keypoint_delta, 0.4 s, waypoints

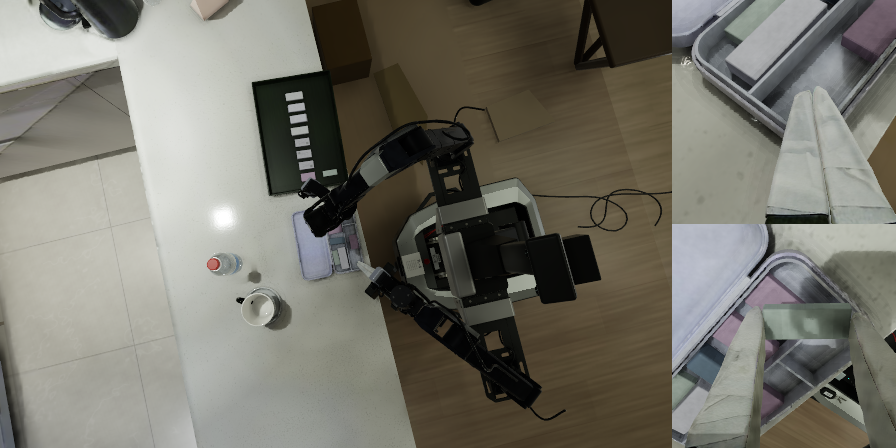R -8 1177 147, -13 99 8, 58 1 82, 39. L 79 1213 -17, -71 41 57, 63 0 78, 0. Camera 1234, 0 100 9, 100 0 0

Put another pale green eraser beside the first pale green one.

R482503587501500542529499491 L502504498504507500504507500
